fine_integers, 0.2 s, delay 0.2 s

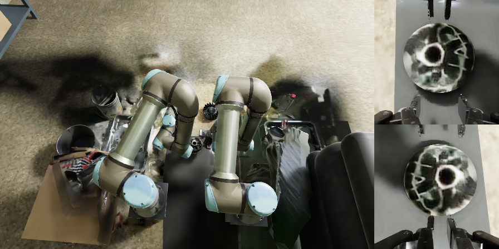R 428 -49 46, -1 24 -97, 100 -1 -2, 19. L 431 98 47, -1 -27 -96, -100 3 0, 52. Camera -141 38 1413, 46 3 -89, 6 -100 0
42814,-4900,4568,-21000,-20665,-2414,1914,43062,9796,4699,20363,-21011,2804,5246

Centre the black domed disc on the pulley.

50207,742,7917,-21992,-16368,374,987,53953,13413,7666,17673,-24528,1672,5260
